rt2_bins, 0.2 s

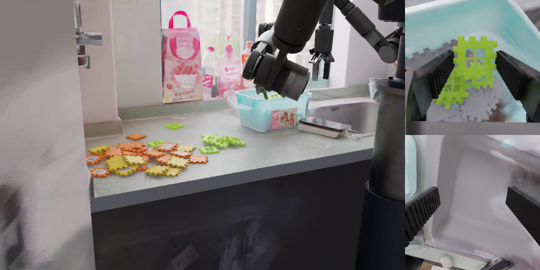R 466 -414 138, -1 4 -100, -4 -100 -4, 75. L 534 -200 93, 25 -63 -73, -77 -59 25, 53. Camera -306 1113 409, 65 -71 -29, -74 -67 0

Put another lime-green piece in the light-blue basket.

0 128 128 128 128 128 128 0 119 122 112 128 128 127 125
